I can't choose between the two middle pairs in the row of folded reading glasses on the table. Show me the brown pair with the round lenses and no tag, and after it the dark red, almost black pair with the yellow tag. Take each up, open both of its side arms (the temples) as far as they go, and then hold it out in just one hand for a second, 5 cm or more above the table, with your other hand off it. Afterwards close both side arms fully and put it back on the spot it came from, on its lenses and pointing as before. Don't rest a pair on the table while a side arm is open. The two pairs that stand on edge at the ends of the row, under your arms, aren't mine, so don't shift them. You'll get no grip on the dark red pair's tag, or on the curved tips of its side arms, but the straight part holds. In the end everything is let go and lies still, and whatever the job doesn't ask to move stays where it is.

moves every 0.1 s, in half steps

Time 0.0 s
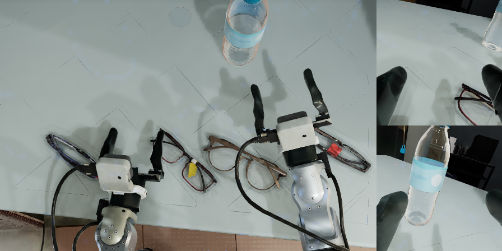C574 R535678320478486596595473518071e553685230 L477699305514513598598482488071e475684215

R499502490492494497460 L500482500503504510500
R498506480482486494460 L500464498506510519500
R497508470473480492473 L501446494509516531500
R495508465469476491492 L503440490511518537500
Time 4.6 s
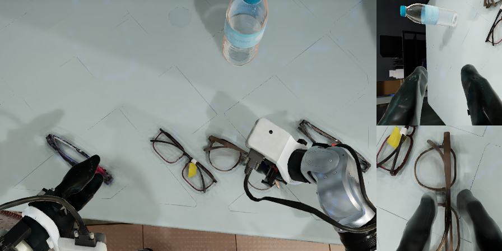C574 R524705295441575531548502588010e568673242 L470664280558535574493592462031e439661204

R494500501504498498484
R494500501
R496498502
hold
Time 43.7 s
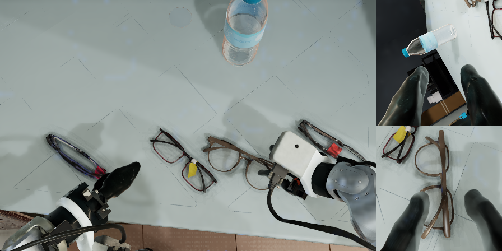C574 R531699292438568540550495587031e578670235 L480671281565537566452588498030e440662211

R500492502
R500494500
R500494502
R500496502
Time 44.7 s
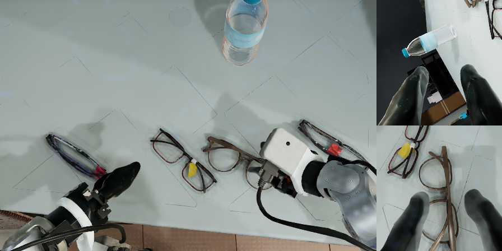C574 R524696292437566542553496585031e574671238 L480671281565537566452588498030e440662211

R426494499494522499500
R438502497494518499500
R450512498494518495500
R456518498496516496500
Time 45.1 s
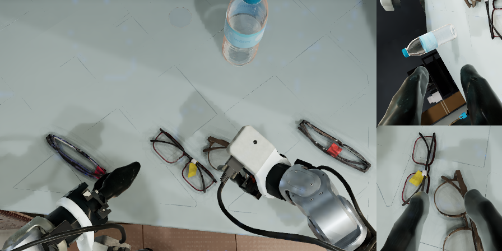C574 R513696292441566546561500579031e564675241 L480671281565537566452588498030e440662211

R454518500496514496500
R466518503498512496500
R478514500498508496500
R480512498500504496500
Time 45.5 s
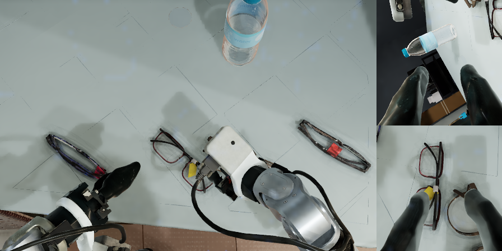C574 R507697293444567549567501575031e556678241 L480671281565537566452588498030e440662211

R480514496498504496500
R478514496
R480512496500502498500
R482512496500502498500
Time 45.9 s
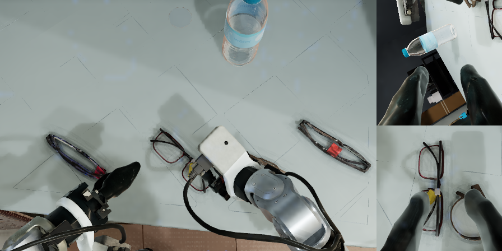C574 R505699293446567550569501572031e553678241 L480671281565537566452588498030e440662211

R478510496500502498500
R480510496
R484508495
R490504495
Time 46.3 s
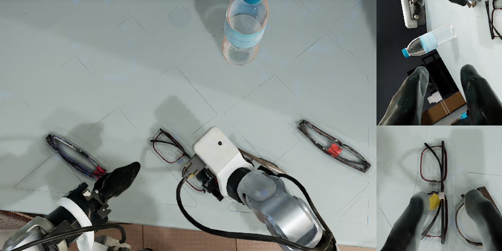C574 R503700293447568551570502571031e551679241 L480671281565537566452588498030e440662211

R490502495
R490500495
R490500495
R490500495
R494500495
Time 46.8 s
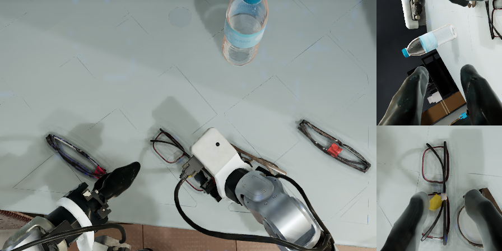C574 R502701293447568550570501572031e550679241 L480671281565537566452588498030e440662211

R496500498
hold
hold
hold
R491512509495500493500
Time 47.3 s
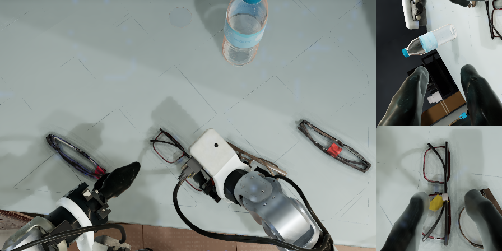C574 R501701293447568550569500572031e550678241 L480671281565537566452588498030e440662211

R480526518489500487500
R478542524487500487500
R482550524489502489500
R486538517494502495500
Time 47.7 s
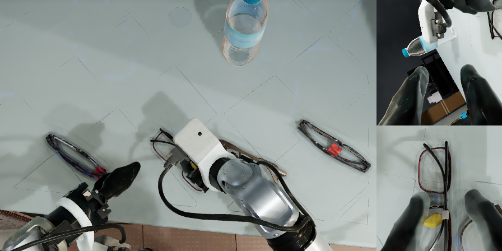C574 R498706297452574547570500572031e545675245 L480671281565537566452588498030e440662211

R491526511
R497512506
R498506504
R498500502500498500469
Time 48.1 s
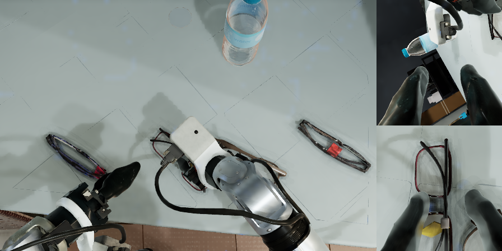C574 R497709298452575547570500571025e544675245 L480671281565537566452588498030e440662211

R498500502500498500469
R500500500498500500483
R502502500500500500494
R502502500498500500494
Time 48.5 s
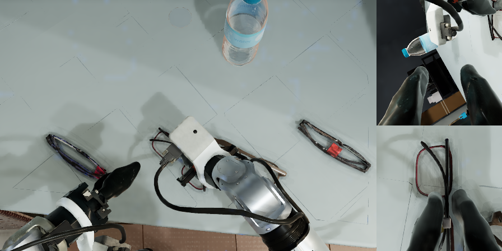C574 R497708298452575546569500572007e544675245 L480671281565537566452588498030e440662211

R502502500500500500494
R502476500500496504494
R502448500501492510494 L500500502
R498424498502484518494 L502502504
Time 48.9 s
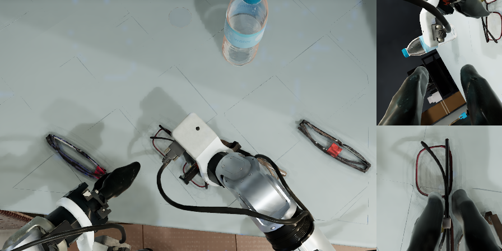C574 R497704298449573546567501574007e546673246 L480671281565537566452588498030e440663211

R496414496504478524494 L503504506
R493424493502480524494 L503504506
R495432493504478526494 L507504511
R498436496503476530494 L509506513
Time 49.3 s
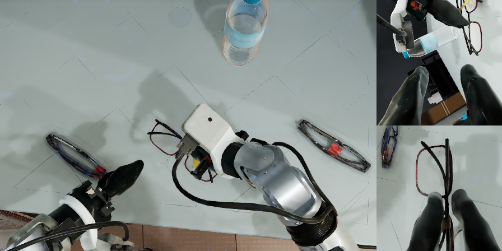C574 R497692298435565539558508581007e551671249 L482672282565537566452588498030e441663212

R496450498504480524494 L507506511
R494454497506478527494 L509510515
R496456500505476531494 L514510519
R500466502504482524494 L511508517
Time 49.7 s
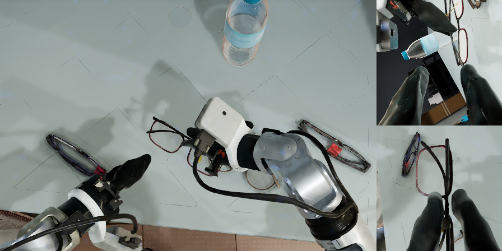C574 R497685297422553532545514588007e556669250 L484673285565537566452588498030e442665214

R498472500502484522494 L509512515
R500476500504484520494 L511510517
R504476502504484520494 L515510517
R502480502502488518494 L511508515
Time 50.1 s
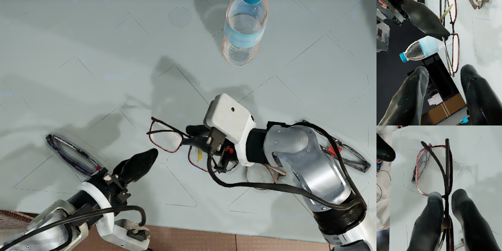C574 R497683297414545525535516592007e558669250 L486674287565537566452588498030e444666217

R502482502503490516494 L509508513
R502482502503492516494 L509506513
R504482502503492514494 L509508515
R504482502501492514494 L509508513
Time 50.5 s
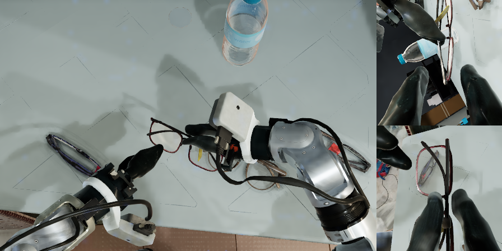C574 R497681297410538519528518594007e558668250 L488676289565538566452588497030e445667219

R504486502501496510494 L505504508
R502486504501498506494 L504500504
R502488504 L502498504
R502490504 L502498504
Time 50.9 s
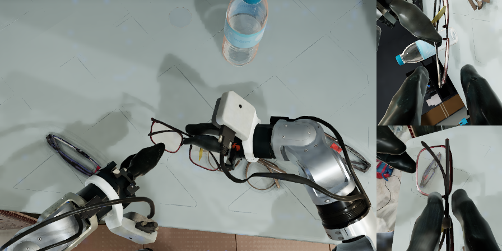C574 R497681297409536518526518595007e559668250 L488676290565538566452588497030e445667219

R502490502 L502498504
R502490502 L502496502
R502490502
R500494502
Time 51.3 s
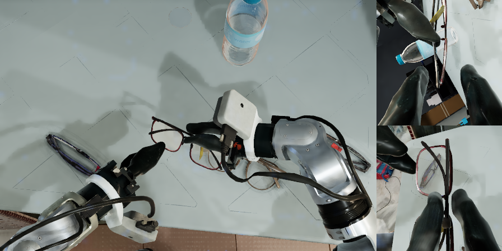C574 R498680297408536518526518595007e559668250 L488676290565538566452588497030e445667219

hold
hold
hold
L511506511502500498500
L520514522504500498500
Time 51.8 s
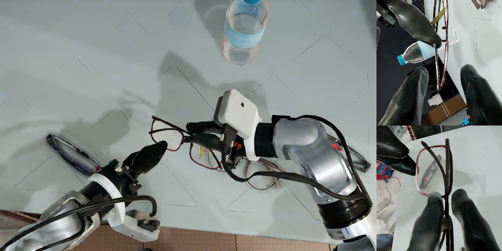C574 R498679297408535518526518595007e559668250 L490676291565536566452588499030e446667220

L518516524504498498488
L511516517500498502488
L505510508500498502475
L502506504500500500481
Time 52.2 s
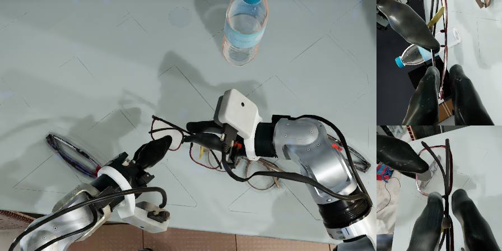C574 R498679297408535518526518595007e559668250 L492678294565536567452588499009e448668222

L500502500500500498493
L500502500500500500493
L500502500498500500493
R500500498500500500522
